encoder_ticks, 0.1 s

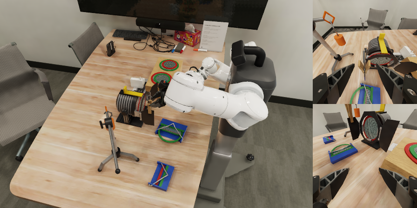R joints -120 -84 124 -125 -13 22 81, 283 -217 99, 54 62 -57, 73 -68 -6, 82. L joints -31 -67 35 -131 -147 -31 73, 415 45 248, 77 3 -63, 3 -100 0, 58. Camera 182 810 1042, 19 -67 -71, -96 -27 0
687,1088,3460,626,1902,2293,2969,82,1691,1282,2442,559,374,1697,2873,58

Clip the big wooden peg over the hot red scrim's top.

687,1088,3460,626,1902,2293,2969,82,1713,1275,2460,594,386,1706,2852,58
